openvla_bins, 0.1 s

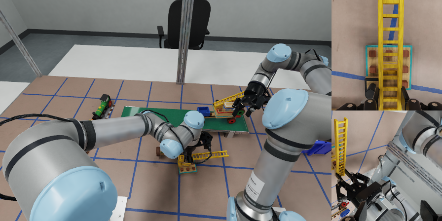R 337 21 772, -57 78 -26, 40 -1 -92, 72. L 99 234 866, -3 67 74, 11 74 -67, 31. Camera 897, 1 -67 -74

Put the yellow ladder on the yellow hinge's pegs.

128 128 128 128 128 128 210 128 129 129 128 128 128 0
